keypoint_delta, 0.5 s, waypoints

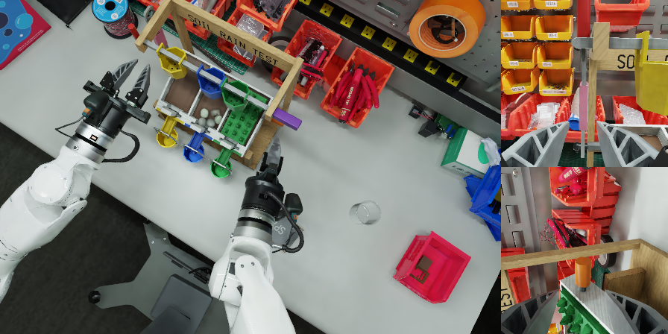R 45 743 175, 23 31 92, -16 95 -28, 39. L -228 703 337, 50 1 87, 87 -1 -50, 23. Camera 921, 0 98 18, 100 0 0

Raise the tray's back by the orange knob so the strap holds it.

R502498492501496501499504499 L498501494504498498496498502
